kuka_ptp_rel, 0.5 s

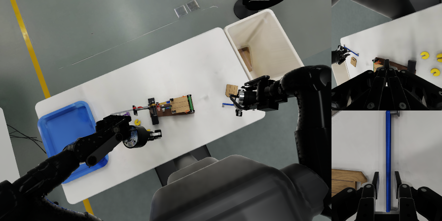R joints 71 -23 -60 82 95 -27 7, 238 -367 37, -2 -27 -96, -90 43 -10, 26. L joints -105 29 38 -106 8 -28 8, 224 88 237, -19 -48 -86, 10 86 -50, 0. Camera 235 51 926, 11 -4 -99, -33 -94 0

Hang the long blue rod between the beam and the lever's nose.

R: PTP_REL {A1 -1.15, A2 1.73, A3 -1.34, A4 -2.34, A5 1.00, A6 1.44, A7 -0.76}
R: GRIP(27.0)
